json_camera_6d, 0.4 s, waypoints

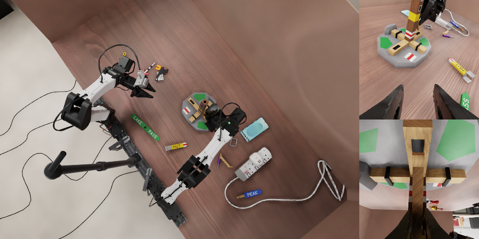R 136 -24 1320, -43 -36 83, -74 66 -10, 9. L -132 -124 1284, 86 42 30, -29 87 -39, 33. Camera 1406, 0 -15 -99
{"right": {"position": [0.136, -0.024, 1.320], "rotation": [0.507, 0.661, 0.553, -0.745, 0.659, -0.104], "gripper": 0.009}, "left": {"position": [-0.132, -0.124, 1.284], "rotation": [0.427, -0.243, -0.871, -0.292, 0.875, -0.387], "gripper": 0.033}}

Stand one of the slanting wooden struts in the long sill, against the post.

{"right": {"position": [0.138, -0.023, 1.326], "rotation": [0.503, 0.660, 0.558, -0.750, 0.654, -0.098], "gripper": 0.000}, "left": {"position": [-0.132, -0.124, 1.284], "rotation": [0.426, -0.243, -0.871, -0.292, 0.875, -0.387], "gripper": 0.033}}
